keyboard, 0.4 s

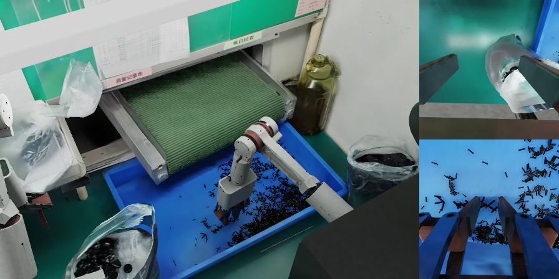R 53 985 600, -6 99 9, 83 0 55, 27. L -347 721 398, 1 100 1, 86 -2 51, 78. Camera 1014, 0 75 66, 100 0 0

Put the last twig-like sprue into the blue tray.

R> a2 r5 w7 i1 e1 x2
